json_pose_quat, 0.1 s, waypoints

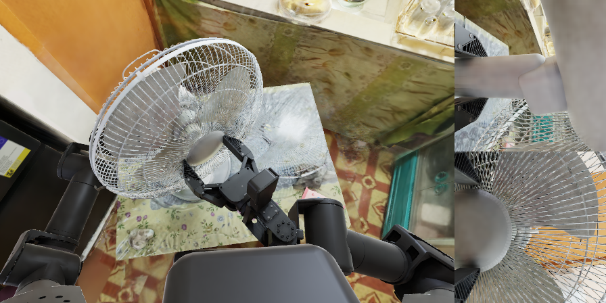R 351 78 382, 76 64 -15, 62 -77 -17, 101. L 479 151 196, 25 -95 -17, -97 -24 -11, 49. Camera 143 21 898, 35 1 -94, 2 -100 0
{"right": {"position": [0.351, 0.078, 0.382], "rotation": [0.278, -0.731, -0.196, -0.591], "gripper": 0.101}, "left": {"position": [0.479, 0.151, 0.196], "rotation": [0.362, 0.579, -0.501, 0.532], "gripper": 0.049}}

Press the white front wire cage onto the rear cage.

{"right": {"position": [0.350, 0.077, 0.383], "rotation": [0.279, -0.731, -0.194, -0.591], "gripper": 0.086}, "left": {"position": [0.477, 0.151, 0.197], "rotation": [0.365, 0.580, -0.497, 0.532], "gripper": 0.022}}
